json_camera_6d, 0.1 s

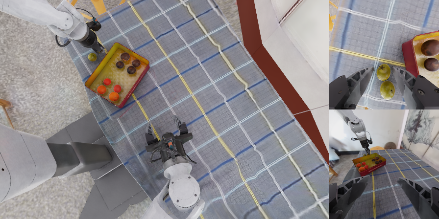R -7 42 699, -24 -74 63, 96 -27 5, 75. L -300 -280 931, 12 7 99, 72 68 -14, 45. Camera 878, 0 -20 -98
{"right": {"position": [-0.007, 0.042, 0.699], "rotation": [-0.134, -0.615, -0.777, 0.960, -0.274, 0.051], "gripper": 0.075}, "left": {"position": [-0.300, -0.280, 0.931], "rotation": [0.682, -0.731, -0.032, 0.721, 0.679, -0.138], "gripper": 0.045}}

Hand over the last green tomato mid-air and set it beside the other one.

{"right": {"position": [-0.007, 0.041, 0.699], "rotation": [-0.134, -0.616, -0.776, 0.961, -0.273, 0.051], "gripper": 0.075}, "left": {"position": [-0.300, -0.278, 0.932], "rotation": [0.683, -0.730, -0.031, 0.720, 0.680, -0.140], "gripper": 0.046}}
